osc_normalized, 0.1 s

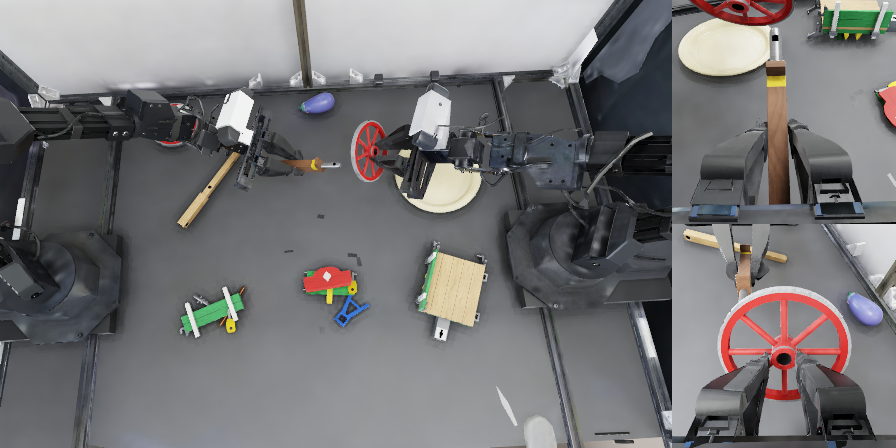R 168 -119 170, 35 77 -54, 93 -36 10, 19. L 175 21 118, -25 -89 -39, -96 27 -1, 14. Camera -162 -30 810, 31 -1 -95, -6 -100 -1

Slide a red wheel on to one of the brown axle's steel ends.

[-0.038, 0.022, 0.022, 0.060, 0.012, 0.035, 1.00, 0.002, 0.001, -0.002, 0.000, 0.000, 0.000, 1.00]
